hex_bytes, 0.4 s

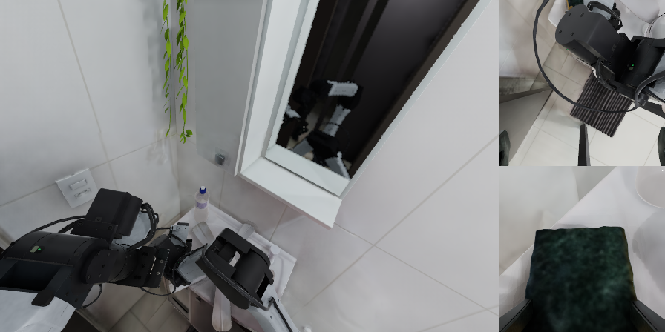R -144 746 410, -20 58 79, 98 11 17, 57. L -160 472 200, 1 91 41, 100 1 -4, 97. Camera 763, 12 61 78, 98 -19 0

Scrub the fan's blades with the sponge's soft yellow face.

7CA80C8288098027F319E800800800800800800000
